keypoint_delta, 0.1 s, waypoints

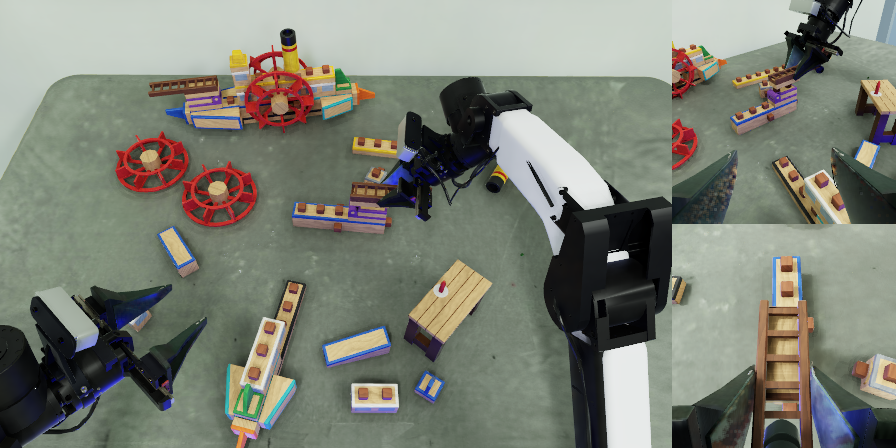R 78 619 489, -68 73 5, 13 5 99, 31. L -175 513 240, 64 27 72, 75 0 -67, 59. Camera 715, 0 82 57, 100 0 0

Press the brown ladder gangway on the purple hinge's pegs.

R501502503496494536488489474 L500500500503500496497500503
